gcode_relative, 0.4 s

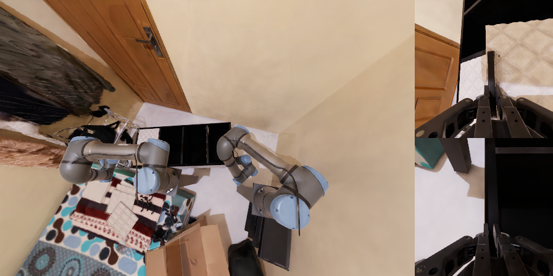R 229 -75 342, -10 49 -87, 98 20 0, 11. L 219 893 446, 66 -35 -67, -75 -16 -65, 12. Camera 71 -20 1598, 31 15 -94, 18 -98 -10

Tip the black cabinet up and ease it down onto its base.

T1 G91 G1 X0.0 Y0.0 Z0.0 A0.0 B0.0 C0.0 S10.2
T2 G91 G1 X-15.2 Y-3.2 Z16.4 A1.3 B-8.0 C-0.4 S0.0
